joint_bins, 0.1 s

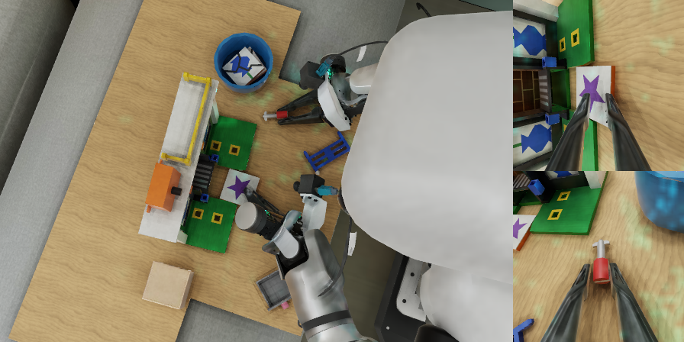R joints -3 -25 24 12 36 9 1, 248 -140 25, 77 43 -47, 33 -90 -28, 18. L joints -22 16 -56 11 37 -8 23, 250 5 33, 67 -45 -59, -67 -5 -74, 16. Camera 202 130 955, 6 -17 -98, -94 -34 0

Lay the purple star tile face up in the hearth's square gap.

128 128 128 128 128 128 128 120 127 127 128 129 128 127 128 105
